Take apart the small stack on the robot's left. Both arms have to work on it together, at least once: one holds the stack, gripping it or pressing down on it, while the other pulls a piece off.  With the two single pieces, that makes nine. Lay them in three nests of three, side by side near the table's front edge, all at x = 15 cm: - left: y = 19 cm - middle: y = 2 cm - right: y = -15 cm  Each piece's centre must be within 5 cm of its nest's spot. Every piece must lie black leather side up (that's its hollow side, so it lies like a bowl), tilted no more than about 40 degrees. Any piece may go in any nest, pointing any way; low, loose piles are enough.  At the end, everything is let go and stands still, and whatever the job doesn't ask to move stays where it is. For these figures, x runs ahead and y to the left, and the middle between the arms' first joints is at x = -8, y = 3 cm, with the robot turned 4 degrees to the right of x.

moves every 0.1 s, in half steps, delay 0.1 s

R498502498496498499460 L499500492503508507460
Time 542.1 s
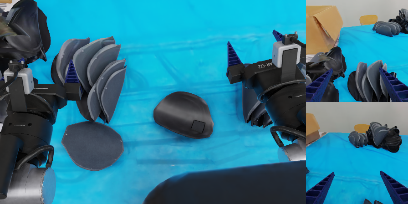C573 R554659334474525593596499527104e593651208 L443662321501528596600503498103e443653188

R497506493494494501460 L498502486504514513460
R495506491492490501460 L494508475505522519465
R495508491488490500468 L496508471509526522484e396442464
R495508491486488502480 L493512467508528524494
R494508489486488502492 L497514465507530523500
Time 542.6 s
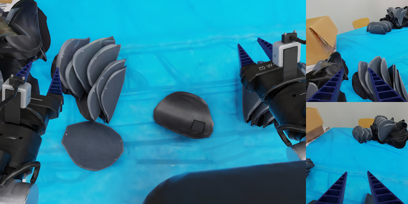C573 R552661332466534588594504535040e600648211 L442662315517521596596520479055e425643183

R496512487484488500500 L495512467506528525500
R494512487484486501500 L495512467508528526500
R496512489484486501500 L495510467508528524500
R498516490484486500500 L493514467507528523500
R496514489484486500500 L495512467508530526500
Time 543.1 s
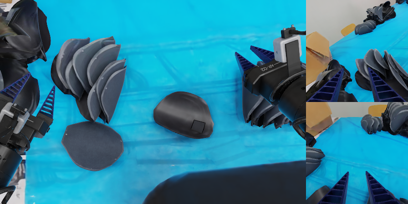C573 R550665328455545577588512545039e611642218 L441663307537519591581542459055e404622183

R496514487484486500500 L493512467508530526500
R496514487484488500500 L493512467508528526500
R498514490484488501500 L493510467508528526500
R496514489484486501500 L493510467508528526500
R498516490484486500500 L491510466508528524500
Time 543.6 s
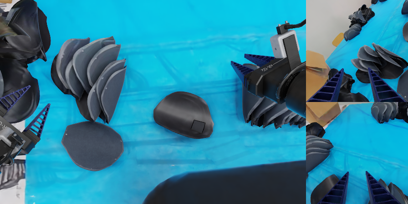C573 R548668324445555563582521554039e618636226 L440665299555522581556562445055e394606190

R496516487484486500500 L492510470508528524500
R496516487482486501500 L492512472508528526500
R496516487482488501500 L494514475510530526500
R498516490484488500500 L493518477510530524500
R496516487484486500500 L493522483510528524500
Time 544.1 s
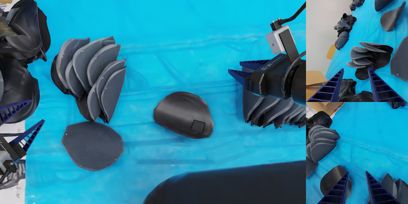C573 R546672320437563546574530559039e621631234 L439668291569529566525576440055e391599197

R496516489484486501500 L494524485510528526500
R496516489484486501500 L494526487510528526500
R498516488482488501500 L494530489510528524500
R496516489482488499500 L495534491510528524500
R494520489484486500500 L495534493510528524500
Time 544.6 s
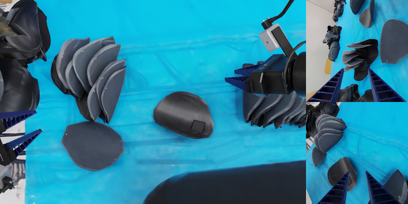C573 R544676317432568527566541563039e620629242 L438675287577540550492583445055e391600203

R491522491484486501500 L495534493510530524500
R489526490482488501500 L495536495508530524500
R487530492482486501500 L497536495510528524500
R485532494483486503500 L497534495510528524500
R486536496484488501500 L497534491509528522500
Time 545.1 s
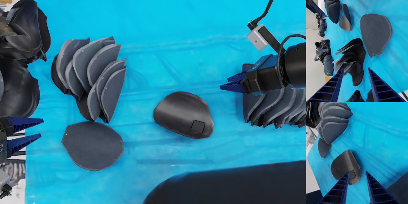C573 R541683314429570508557551564039e615630251 L437685285577554533461582459055e391603210

R486534496486490502500 L497530495509526522500
R490522498490494500500 L499520496506516513500
R494518499492496501500 L498516498506514511500
R492518499494494501500 L499522496506516513500
R492518497492494501500 L500518498506516513500
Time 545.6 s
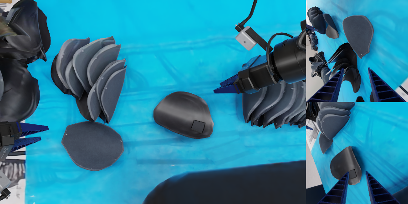C573 R539689313428569497552557563039e608631258 L436691283574563524443577472055e391605214

R494514499494496501500 L499514496505514509500
R494514499494496499500 L498514498503512509500
R494514497494496499500 L498516498502512510500
R494512499496496501500 L500514498505512509500
R496510499 L500510498503508507500
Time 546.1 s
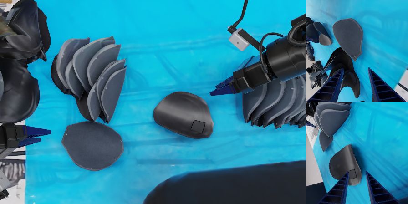C573 R537692313428569491550560562039e605631261 L436695283571569518434573482055e392606216

R496506497 L500504498
hold
hold
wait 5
R488508498498498500500 L513516506
R478518497 L525534510500502500500
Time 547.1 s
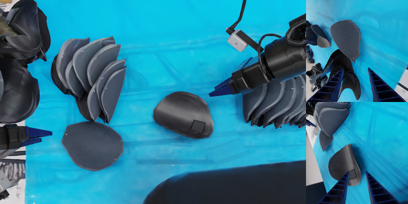C573 R536693312428568489549561562039e602632262 L437697283569570517432571483055e392607217

R466526495500498500500 L545538511
R463532492500496498500 L552534514
R463532492 L563516512500504498479
R466530495 L566504508500504498479
R474526496 L548490503503514496488
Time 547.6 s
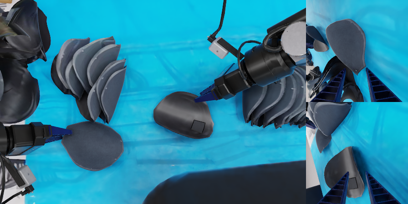C573 R527701311429569488548561563039e597635263 L449703286570570516432572484035e395613222

R480520497 L533484495501526494500
R492510501500500500461 L521478497501532494477
R500502502500500500461 L521474495499536492477
R502500502500502500476 L519472495499538492475
R502500502500502500495 L517474495501538494482
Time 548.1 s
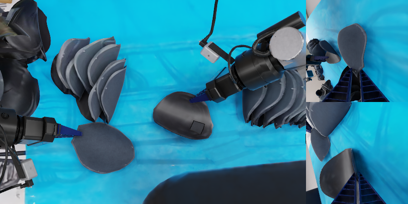C573 R524703310428568487547562563005e595636263 L457697284576565494435576504016e398615230

R512488502 L513474494501534494484
R520474501 L511474494499532494486
R530458501 L511468494498520498488
R531450495 L511460494500510500491
R530446492 L510452477500504500492
